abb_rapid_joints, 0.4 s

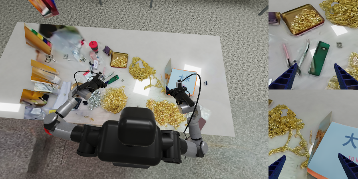R joints 2 -49 -13 -128 -51 59 -85, 438 -317 207, 79 22 -57, 27 -96 0, 103. L joints -14 73 -25 -105 71 23 99, 477 283 142, 70 -40 -59, -53 -85 -5, 71. Camera 58 -12 1209, 30 2 -95, 8 -100 1
T_ROB_R: MoveAbsJ [1.7,-49.0,-12.8,-127.6,-50.7,59.3,-84.5], vmax, fine, tool0;
T_ROB_R: g_MoveTo 103.4;
T_ROB_L: MoveAbsJ [-14.3,73.2,-24.6,-104.7,71.5,23.4,98.7], vmax, fine, tool0;
T_ROB_L: g_MoveTo 71.0;

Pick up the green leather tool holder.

T_ROB_L: MoveAbsJ [-38.0,64.5,-36.0,-85.0,83.6,44.6,117.6], vmax, fine, tool0;
T_ROB_L: g_MoveTo 70.0;
